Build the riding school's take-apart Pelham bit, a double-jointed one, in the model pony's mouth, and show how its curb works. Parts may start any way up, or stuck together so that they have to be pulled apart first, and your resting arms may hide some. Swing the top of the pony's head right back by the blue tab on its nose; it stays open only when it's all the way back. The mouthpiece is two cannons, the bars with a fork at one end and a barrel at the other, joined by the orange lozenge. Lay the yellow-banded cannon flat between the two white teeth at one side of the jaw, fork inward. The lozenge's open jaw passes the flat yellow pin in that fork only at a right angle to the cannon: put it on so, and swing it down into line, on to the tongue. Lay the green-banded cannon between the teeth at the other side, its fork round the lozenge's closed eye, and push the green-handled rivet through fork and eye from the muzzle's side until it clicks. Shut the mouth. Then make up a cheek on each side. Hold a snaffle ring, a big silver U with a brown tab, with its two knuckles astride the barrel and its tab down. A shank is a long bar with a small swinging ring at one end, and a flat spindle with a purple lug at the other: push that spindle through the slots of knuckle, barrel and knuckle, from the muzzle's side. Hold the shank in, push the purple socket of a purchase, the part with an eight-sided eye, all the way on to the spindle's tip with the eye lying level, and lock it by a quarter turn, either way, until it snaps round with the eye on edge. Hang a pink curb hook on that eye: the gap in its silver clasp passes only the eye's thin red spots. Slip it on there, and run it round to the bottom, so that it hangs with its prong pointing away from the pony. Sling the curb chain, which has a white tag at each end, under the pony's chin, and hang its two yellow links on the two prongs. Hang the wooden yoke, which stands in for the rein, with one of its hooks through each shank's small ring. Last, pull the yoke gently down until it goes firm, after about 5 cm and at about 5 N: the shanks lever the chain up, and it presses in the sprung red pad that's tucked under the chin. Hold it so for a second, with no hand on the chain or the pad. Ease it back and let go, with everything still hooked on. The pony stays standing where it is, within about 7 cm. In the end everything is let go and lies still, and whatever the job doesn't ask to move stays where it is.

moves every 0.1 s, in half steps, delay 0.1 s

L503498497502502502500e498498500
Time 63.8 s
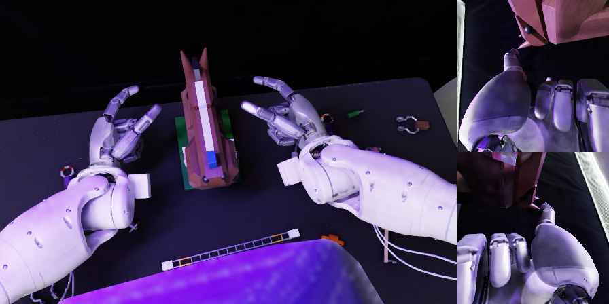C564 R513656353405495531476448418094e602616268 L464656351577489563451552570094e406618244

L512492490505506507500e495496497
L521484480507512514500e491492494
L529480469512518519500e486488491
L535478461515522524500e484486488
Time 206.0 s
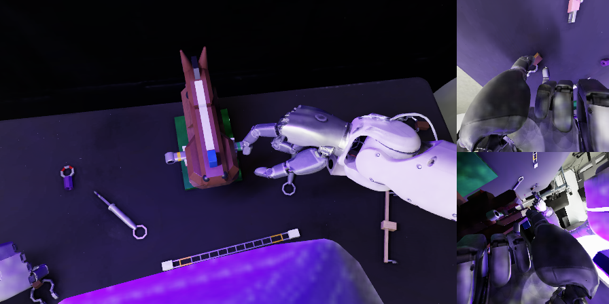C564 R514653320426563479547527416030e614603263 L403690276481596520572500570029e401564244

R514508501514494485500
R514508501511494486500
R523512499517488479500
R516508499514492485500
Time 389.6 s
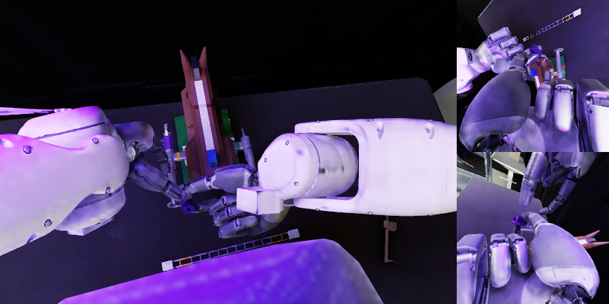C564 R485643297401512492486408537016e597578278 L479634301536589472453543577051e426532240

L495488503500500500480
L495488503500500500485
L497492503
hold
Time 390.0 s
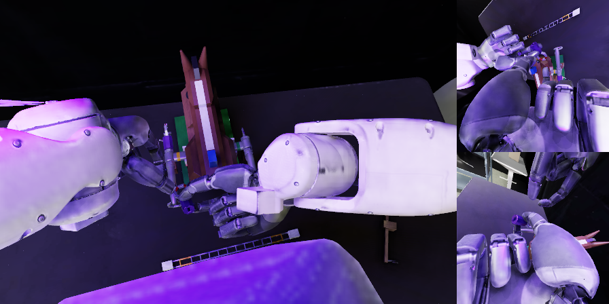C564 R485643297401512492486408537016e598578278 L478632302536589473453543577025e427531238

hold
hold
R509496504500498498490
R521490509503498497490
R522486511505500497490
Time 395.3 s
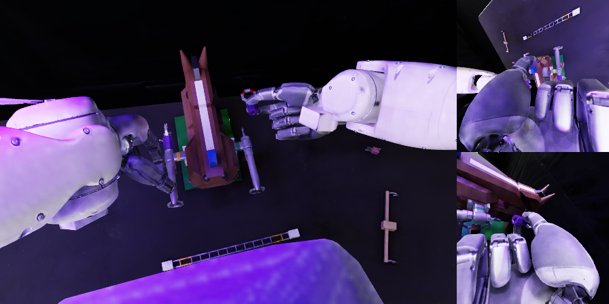C564 R513653348401509510492401506016e586571282 L478632302536589473453543577025e427531238

R490514498505500503490
R492514498505498503490
R492512498
R492510498502500502490
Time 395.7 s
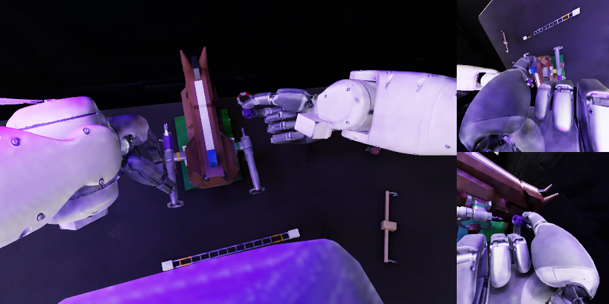C564 R511656348401506510494400503016e585574283 L478632302536589473453543577025e427531238

R494510501503500503490
R494510499
R494508499502500502490
R496506499503500503490
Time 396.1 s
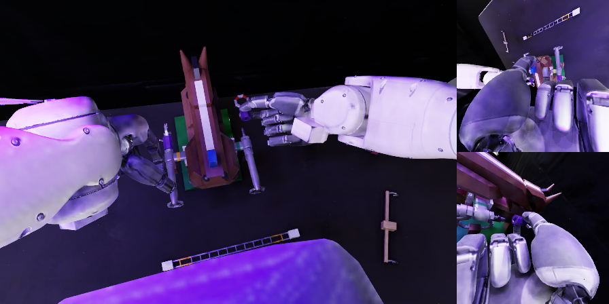C564 R510658348401504510496400501016e584577284 L478632302536589473453543577025e427531238

R496506499
R496506499502498502490
R496506499
R496506499
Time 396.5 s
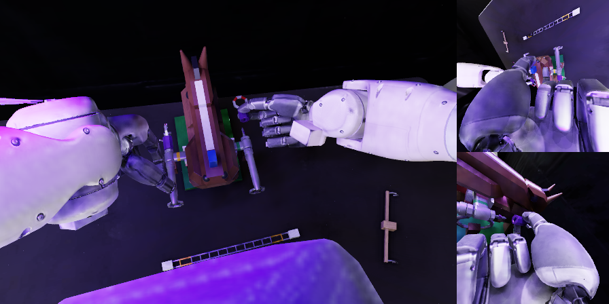C564 R509659348400502510498400500016e584578284 L478632302536589473453543577025e427531238

R494506499502500502490
R494506499
R496506499502500500490
R496506499504500501490
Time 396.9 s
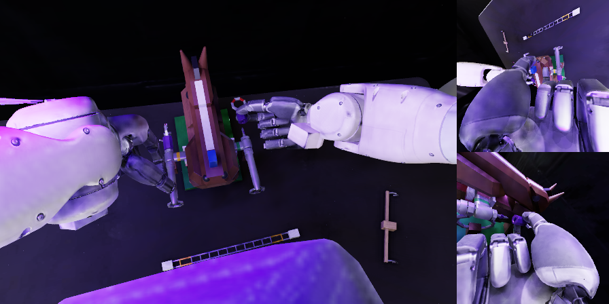C564 R508661348400501510499400499016e583580284 L478632302536589473453543577025e427531238

R496506499
R496506499502498502490
R496504499
hold
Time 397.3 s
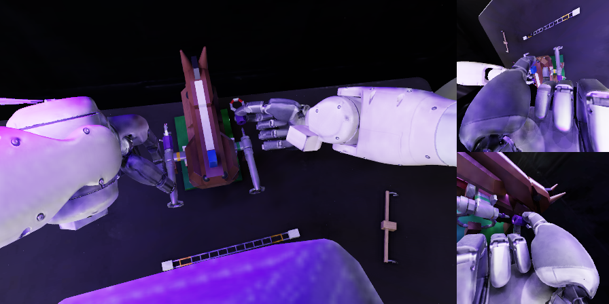C564 R507662348400500509500400497016e583581285 L478632302536589473453543577025e427531238

hold
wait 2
L507506495493494486500
L514512493487486475500
L514512493486484472495
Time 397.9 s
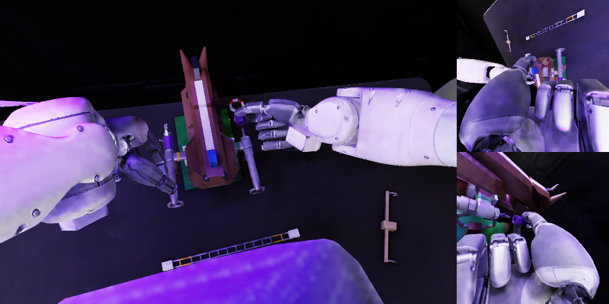C564 R507662348400500509500400497016e582581285 L479633301544585471453549573025e424533239

L514512493486484470495
L514512491484484470495
L514512493484482470500
L514512493486482470500
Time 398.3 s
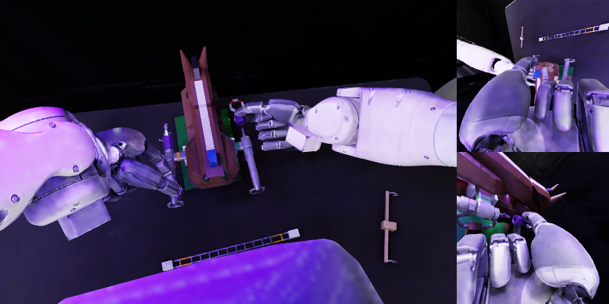C564 R507662348400500509500400497016e582581285 L482635299565569469458567561018e417539241

L514512493486484470500
L516512491484484470494
L516512491484484472494
L514512493486484472500
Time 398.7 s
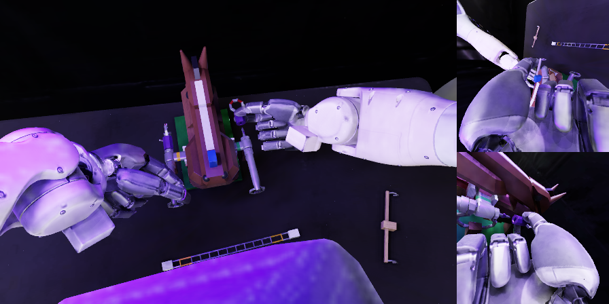C564 R507662348400500509500400497016e582581285 L486638297583549471468582547012e410547242

L514512493486484470500
L514514491484484470500
L514514491484484470500
L514512493486484470500
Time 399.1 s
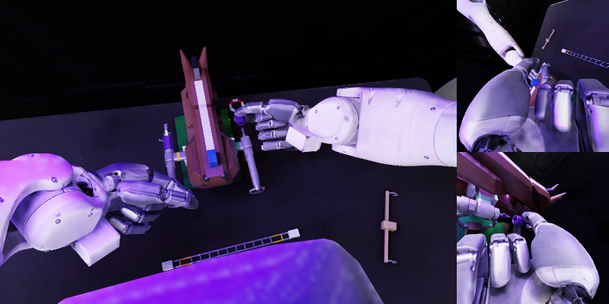C564 R507662348400500509500400497016e582581285 L489640296593528477481592535011e406554244

L514512493486482472500
L516512491484482472490
L516512493484484470490
L516514493486484470500
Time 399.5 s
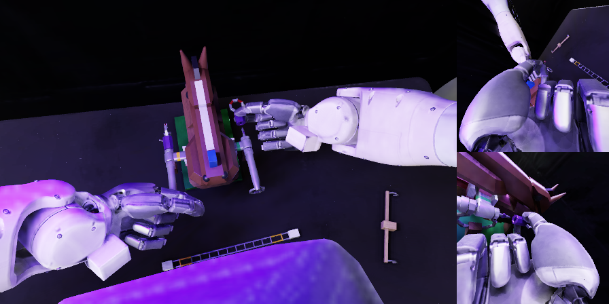C564 R507662348400500509500400497016e582581285 L493643294599501489501598521000e402565245

L515514495486484470500
L517516498486484470500
L521518498488484471500
L522518501488484471500
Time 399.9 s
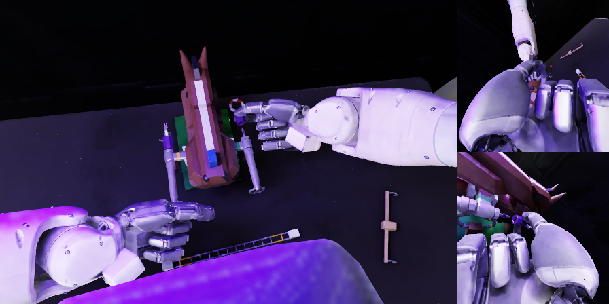C564 R507662348400500509500400497016e582581285 L496645294598481501519597513000e400574247

L522518503488484471500
L514512501494490482500
L514512503495492485500
L519514508493488478500
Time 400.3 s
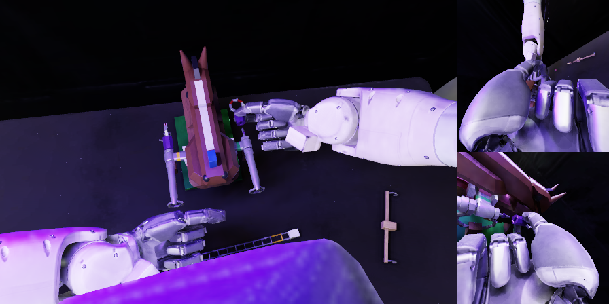C564 R507662348400500509500400497016e582581285 L500649294591462515538592509000e402585251

L518514504492490480500
L518514504494490480500
L519516508494488478500
L519516506494488480500
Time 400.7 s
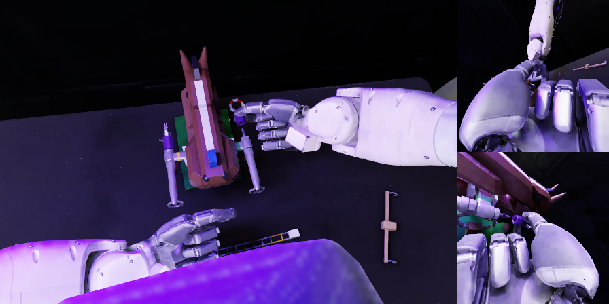C564 R507662348400500509500400497016e582581285 L504652296582448525551585508000e406594254

L519514506492488480500e513554497
L519516506493488478500e512560492
L517516506494490480500
L517514506494490482500
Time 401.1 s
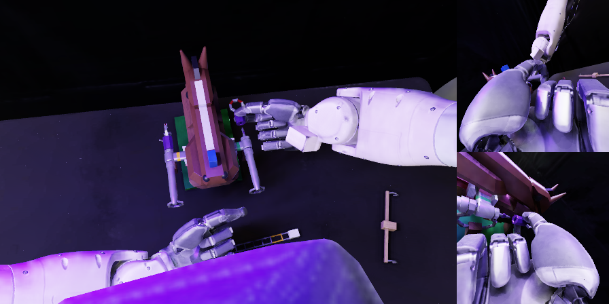C564 R507662348400500509500400497016e582581285 L507655298572439534562578509000e409605254

L517512506494490482500
L515512505495492485500e512550484
L513510505497492487500e507548479
L511510505496492489500
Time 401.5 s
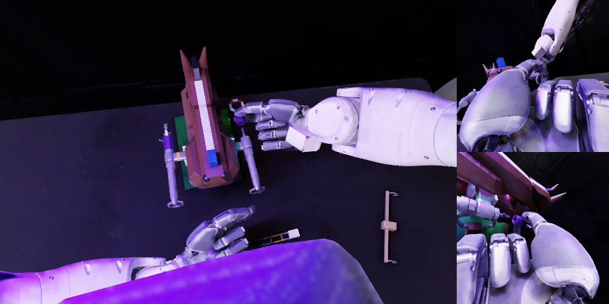C564 R507662348400500509500400497016e582581285 L511657299559431542572569511000e414615253

L512506503497494487500
L510508502496494489500
L509508504496494491500e507536479
L509504504498496491500e504538474
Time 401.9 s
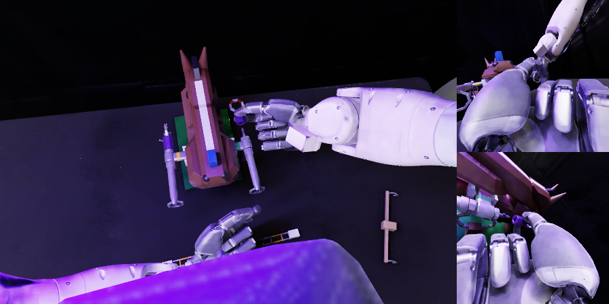C564 R507662348400500509500400497016e582581285 L513659300552428546576563513000e416621252

L506506501498496491500
L506504501497496493500
L505504503497496495500
L505504503499498494500e506524483
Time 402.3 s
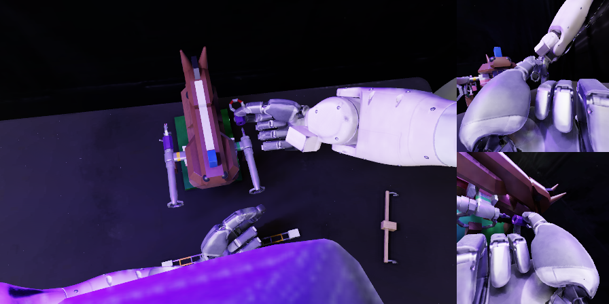C564 R507662348400500509500400497016e582581285 L514660301546426550580559514000e418627248

L506504501499498494500e505528477
L504506501497496495500
L506504501499496496500
L506502501499496494500
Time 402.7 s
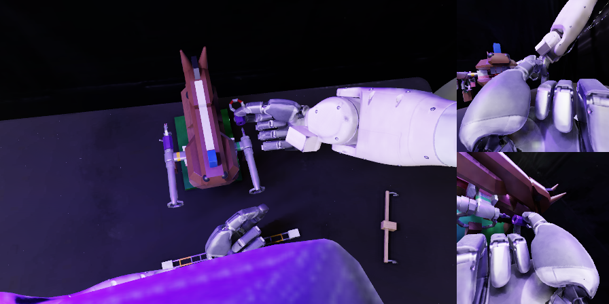C564 R507662348400500509500400497016e582581285 L515661301542425551582556515000e419631245

L506502501497498493500
L505504503497498493500e507522479
L505504503499496494500e507526475
L506504501499496496500
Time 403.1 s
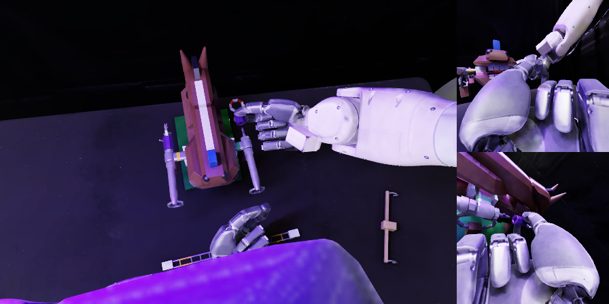C564 R507662348400500509500400497016e582581285 L516662302536424553584552517000e421634243

L506502501499498496500
hold
Le501510488
Le501510488
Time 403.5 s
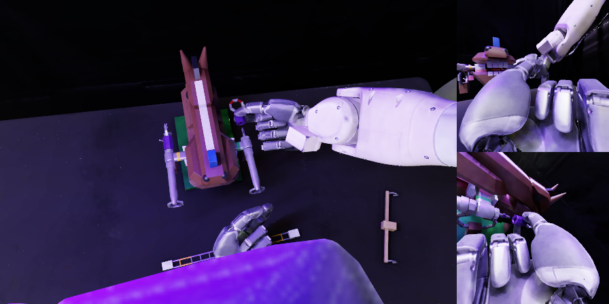C564 R507662348400500509500400497016e582581285 L517663302534423554585550518000e423636242

hold
hold
hold
hold
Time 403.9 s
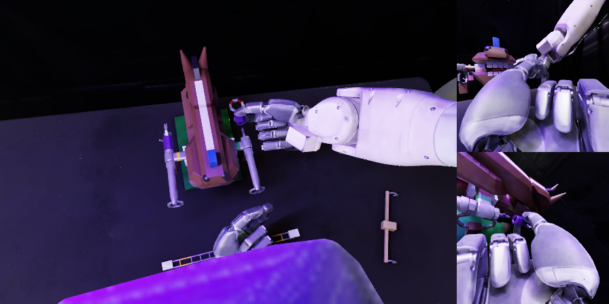C564 R507662348400500509500400497016e582581285 L517663302534423554585550518000e423637241

hold
hold
hold
L500500502
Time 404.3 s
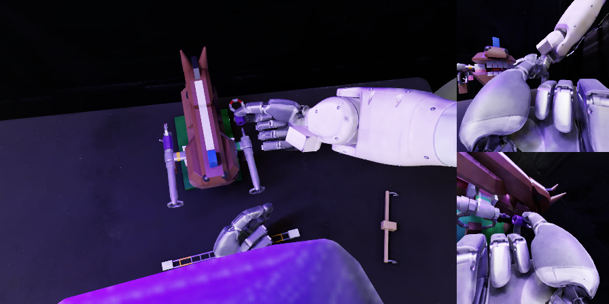C564 R507662348400500509500400497016e582581285 L517663302534423554585550518000e423637241

L499500506
L498500508
L498500508500498498500
L501500506e505512489
L501500504e501512486
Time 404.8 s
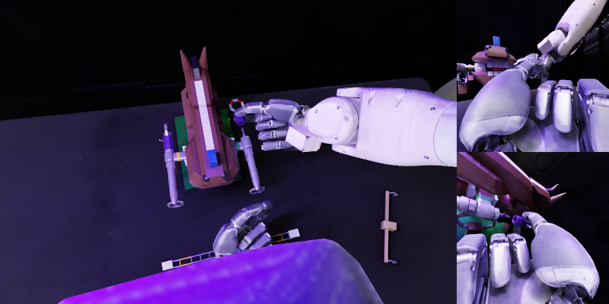C564 R507662348400500509500400497016e582581285 L517663304533423554585549518000e423638240

L499502504
L499500506
L499500506
L498500508
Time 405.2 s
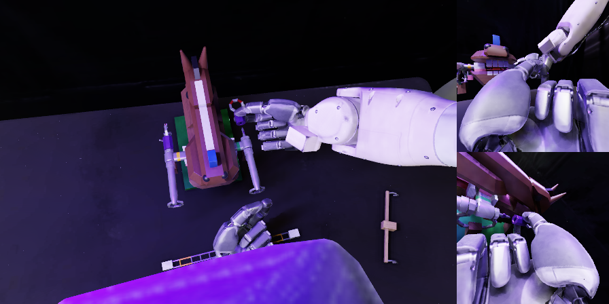C564 R507662348400500509500400497016e582581285 L517663304533423554585549518000e424639239

L498500508
L499500504
L499498504e502508492
L499498506e504508491
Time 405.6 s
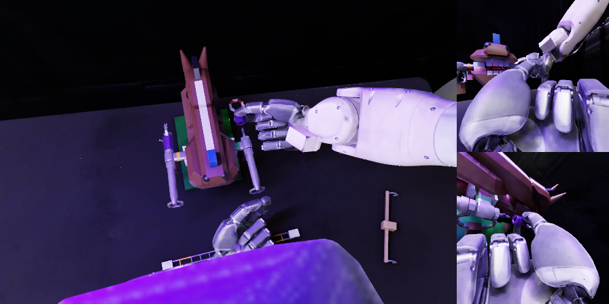C564 R507662348400500509500400497016e582581285 L517663306533423554585549518000e424639239

L499502506
L498500508
L499498504
L499500504
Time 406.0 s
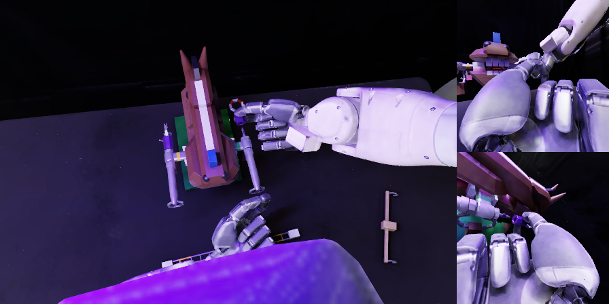C564 R507662348400500509500400497016e582581285 L516663307533423554585549518000e424640238

L499500506
L498498508
L499498506
L501500504
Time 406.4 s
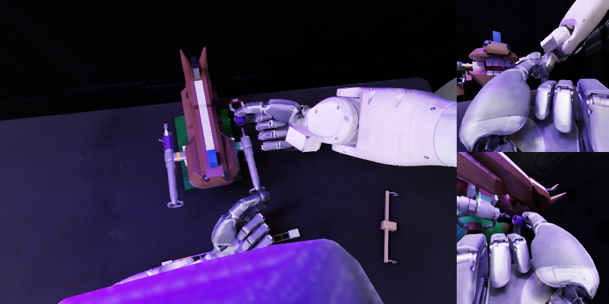C564 R507662348400500509500400497016e582581285 L516663308533423554585549518000e424639239

L501500506
L499498506
L499498506
L499500504
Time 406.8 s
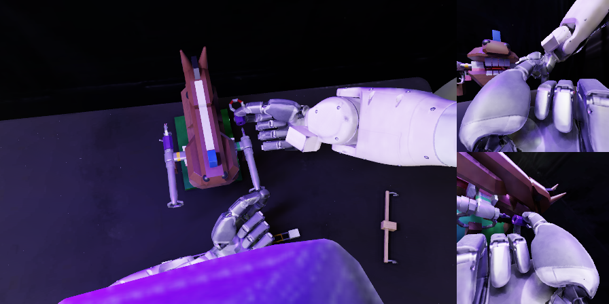C564 R507662348400500509500400497016e582581285 L516663309533423554585549518000e424639239

hold
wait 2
R500500498
R501500494501500496490
R501500494
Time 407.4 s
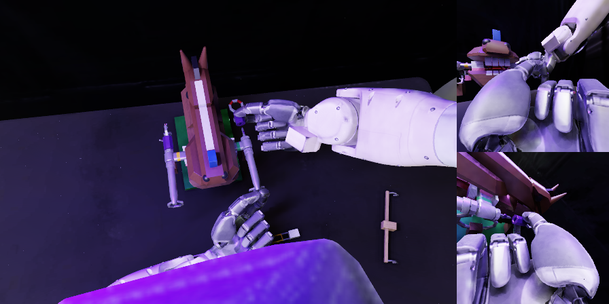C564 R507662347400500509500400497016e582581285 L516663309533423554585549518000e425639239

R501498494501500496490
R501500494
hold
R503500497
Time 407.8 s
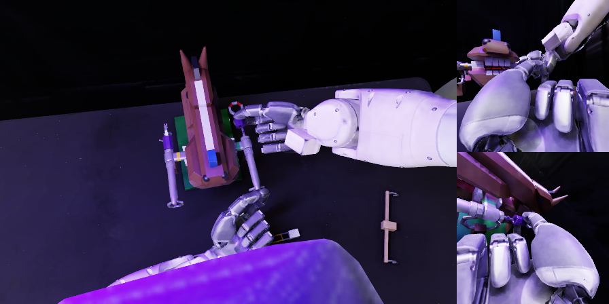C564 R507662346400502508497400496016e583579284 L516663309533423554585549519000e425639239

R503500495
R503500497
R503500497
R503500495
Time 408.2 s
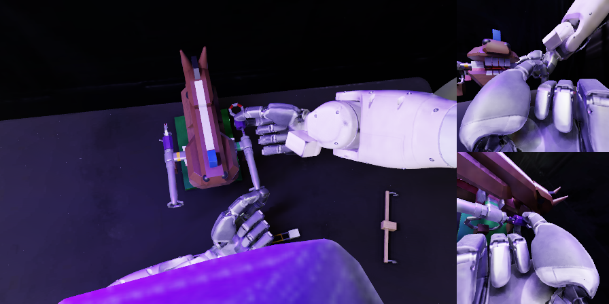C564 R507662345400502509497400496016e583579284 L516663309533423554585549518000e425639239

R503500495
R504500493
R502500492
R501500494
